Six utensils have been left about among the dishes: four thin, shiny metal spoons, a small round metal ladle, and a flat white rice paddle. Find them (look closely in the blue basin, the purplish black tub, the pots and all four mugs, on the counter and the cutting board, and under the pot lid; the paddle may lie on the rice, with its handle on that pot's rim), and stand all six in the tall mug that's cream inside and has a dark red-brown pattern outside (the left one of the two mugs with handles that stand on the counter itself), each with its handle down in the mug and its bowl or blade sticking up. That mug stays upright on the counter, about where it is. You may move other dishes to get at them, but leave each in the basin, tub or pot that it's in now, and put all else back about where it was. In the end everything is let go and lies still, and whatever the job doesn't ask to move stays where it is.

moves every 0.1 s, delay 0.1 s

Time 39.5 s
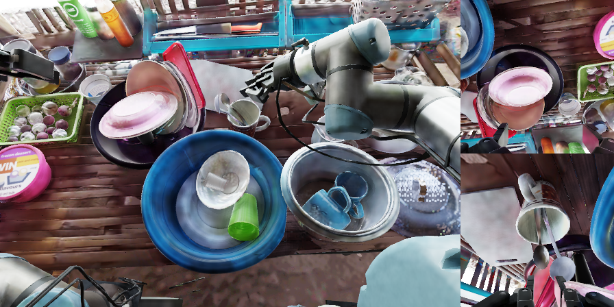C563 R505639368436570531455498411028 L413592336504589546400500509088

R500496500
R500497500
R500497500
R500497500
R500498500
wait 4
R505503501500499497500
R519513502500497490500
R539527502500494480500
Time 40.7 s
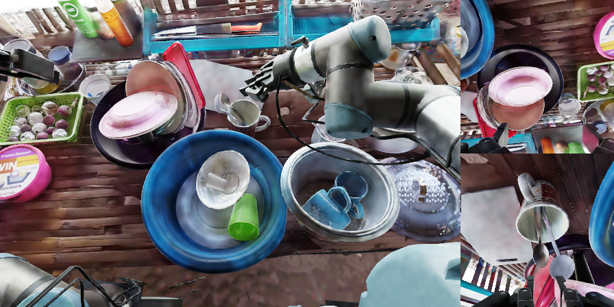C563 R506638368437571531455498411028 L413592336504589546400500509088

R563540499499489470500
R585550494496483461500
R602552485492477455500
R611547476489472454500
R610537469486470456500
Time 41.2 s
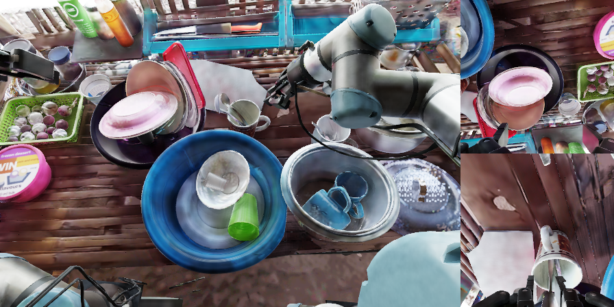C563 R525649367459588522468509406028 L413592336504589546400500509088

R599526468485471463500
R578516472486476472500
R552509480490484482500
R531505488493490489500
R516503494496495495500
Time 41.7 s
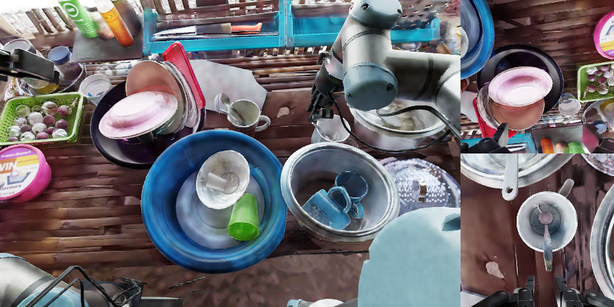C563 R551657359490599503496502400028 L413592336504589546400500509088

R508502497498498497500
R504502499
R502502499
R501502500
hold
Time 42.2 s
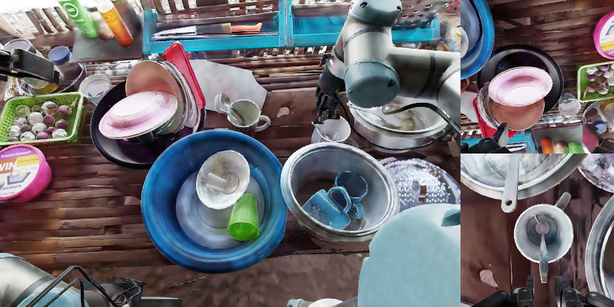C563 R554657358494600500499500400028 L413592336504589546400500509088

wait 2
R500507500
R499513500
R499518500
R499521499
R498523499500499501500
R498524499
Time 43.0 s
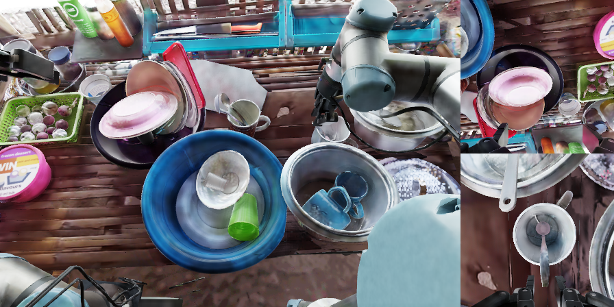C563 R554661358494600500499500400028 L413592336504589546400500509088

R498525499
R498519499
R499514499
R499508499499500500472
R500505499499500500472
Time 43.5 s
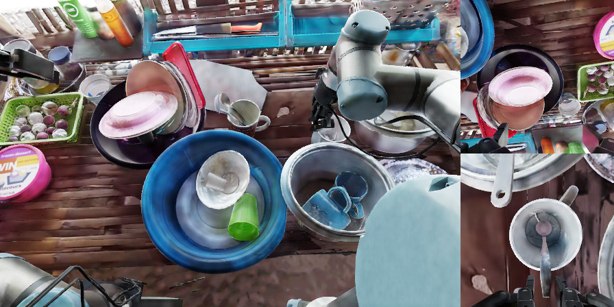C563 R553667358493600500500500400028 L413592336504589546400500509088

R500503499499500500472
hold
R500501499500500500484
R500500500500500500489
R500500500500500500489
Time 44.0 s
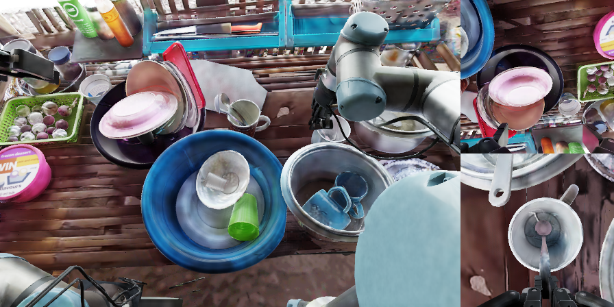C563 R553667358493600500500500400011 L413592336504589546400500509088

R500500500500500500489
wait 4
R496490500
R493480499
R489460500
R488442500
R489431500
R490424500
R493432499
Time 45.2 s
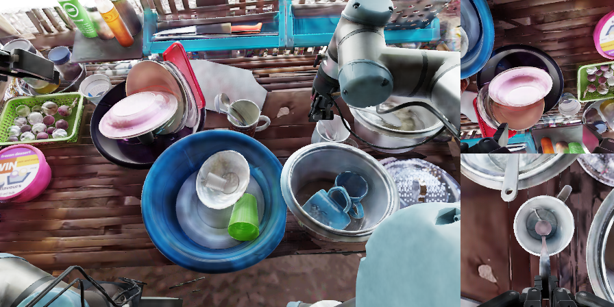C563 R551656358493600499500499400011 L413592336504589546400500509088

R494442499
R496460499
R498474499
R499485500
R499492500
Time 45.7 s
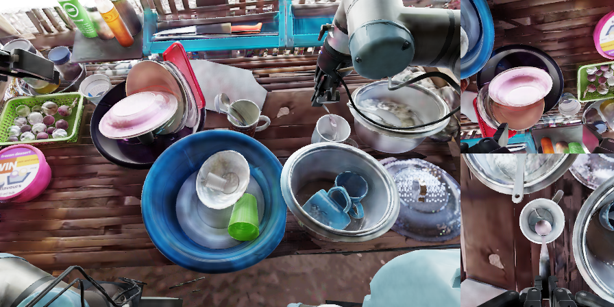C563 R549640358493600499500499400011 L413592336504589546400500509088

R500496500
R500497500
R500498500
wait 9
L505500504
L519499513503500497500
L541499527506500494500
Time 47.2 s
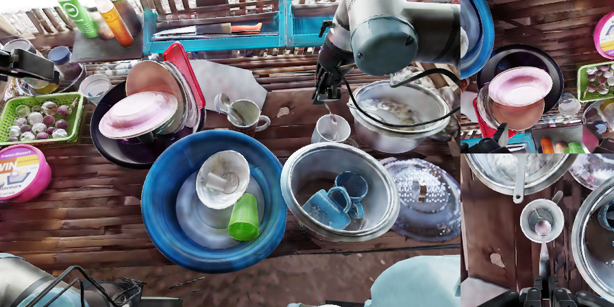C563 R549639358493600500500500400011 L413592336504589546400500509088

L570497540509499489500
L600498549511499485500
L630497550512499479500
L609498538510500482500
L628498530509500478500
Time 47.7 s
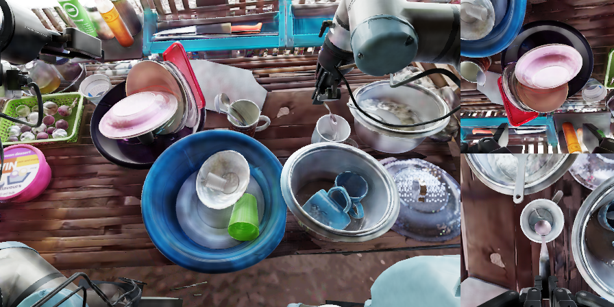C563 R549639358493600500500500400011 L439591349516582555401513509088

L645498518508501474500
L618498511506501479500
L636498499505502475500
L645498484503503472500
L616499483501502477500
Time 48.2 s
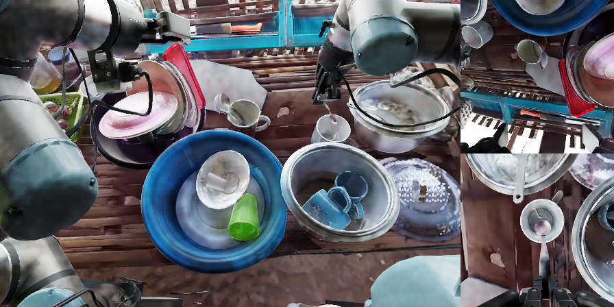C563 R549639358493600500500500400011 L474590353533573560406533512088

L624499470499503474500
L621499460497503473500
L619499452496504473500
L606499450495504475500
L582500457496504481500
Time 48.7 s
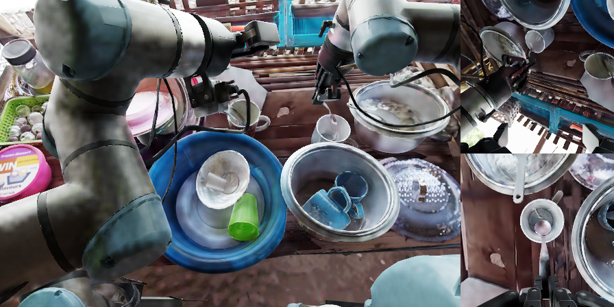C563 R549639358493600500500500400011 L511590344554561558419557514088

L553500469497503487500
L531501481498502493500
L516501490499501496500
L508501495
L503501498
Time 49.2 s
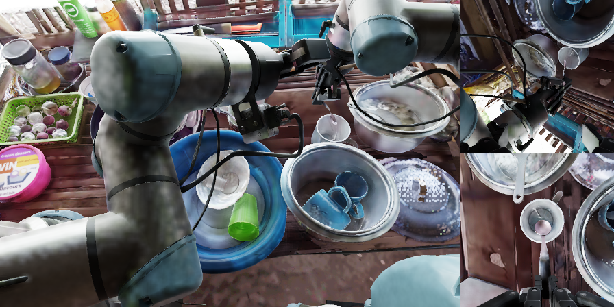C563 R549639358493600500500500400011 L528590335563555555428568514088

L502501499
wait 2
R498492503498503500490
R497484506497505500490
R495472511494509500490
R493463514492512501490
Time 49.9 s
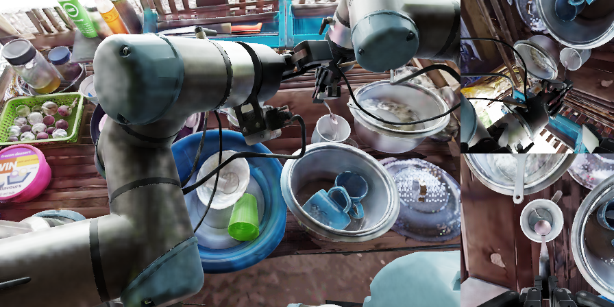C563 R549637358493600499498499400011 L528590335563555555429569514088

R493463514492512501490
R493465513493511501490
R494475509495507500490
R496484506497505500490
R497491503
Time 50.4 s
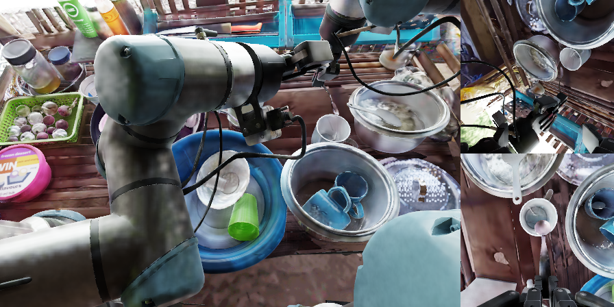C563 R547627362492599492487491401011 L528590335563555555429569514088

R499496502
R499498501
hold
R500502497498501501490
R500507488494506503490
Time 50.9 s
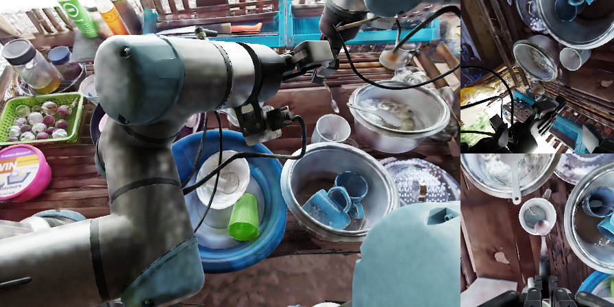C563 R547626363492599492485490402011 L528590335563555555429569514088

R501515475487515507490
R501522459478525510490
R499527443469536514490
R496525430459546517490
R490519421450556519490
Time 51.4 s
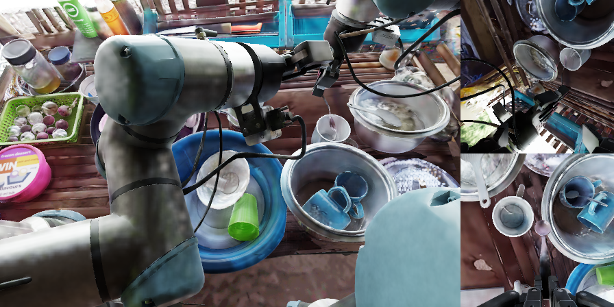C563 R547631354481596478469473409011 L528590335563555555429569514088

R485507419442563519490
R480493423434569519490
R477477434427571519490
R476463450421572519490
R480453468417570519490
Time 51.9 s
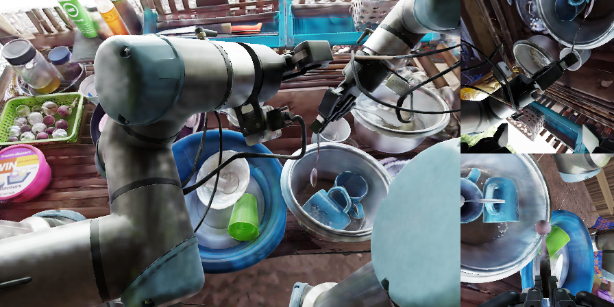C563 R542632330439565454439425475011 L528590335563555555429569514088

R486446487414566519490
R495445504415560520490
R503447517418553520490
R511453525425545520490
R516462529434538520490
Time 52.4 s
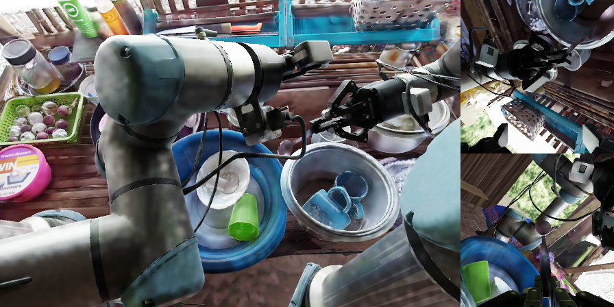C563 R538617326404514475472439574011 L528590335563555555429569514088

R518471527446529517490
R516480521460521514490
R511488514474513509490
R507494508485508505490
R504497504492504503490
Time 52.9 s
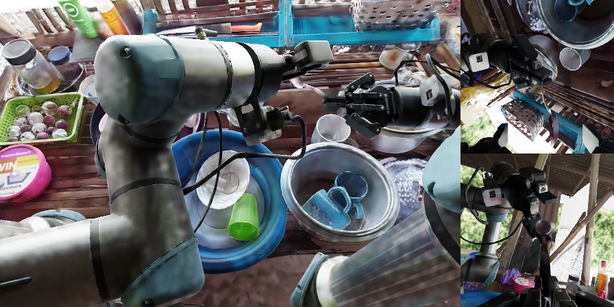C563 R542608333400491504505484599011 L528590335563555555429569514088

R502499502497502501490
hold
hold
hold
hold
L500500500500500500460
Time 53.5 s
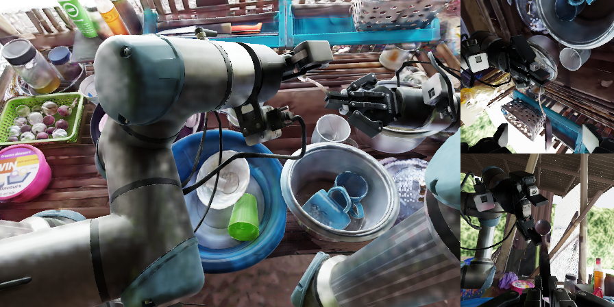C563 R543608333401490507508488599011 L528590335563555555429569514088

L500500500500500500460
L500500500500500500460
hold
L500500500500500500460
L500500500500500500460
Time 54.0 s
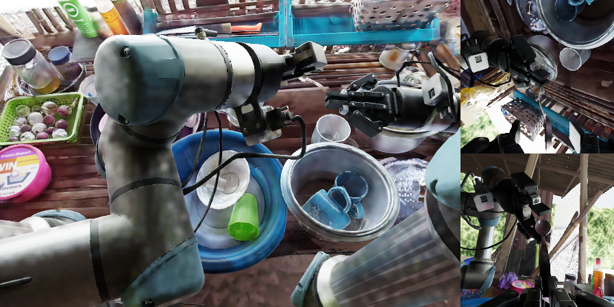C563 R543608333401490507508488599011 L528590335563555555429569514055

L500500500500500501460
L500500500500500501460
L500500500500500501462
L500499500500500500475
L500499500500500500489
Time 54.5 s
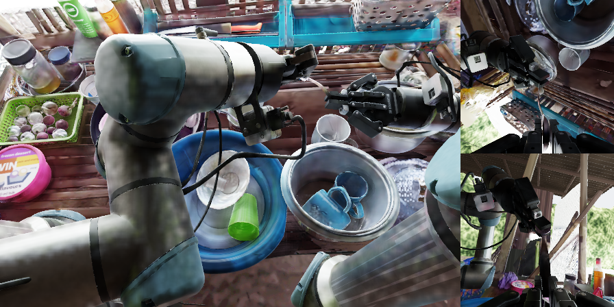C563 R543608333401490507508488599011 L528590335563555555428568514010

L500499500500500500492
L500499500500500500492
R500500500499500500540 L500499500500500500492
R500500500499500500540
R500500500499500500540
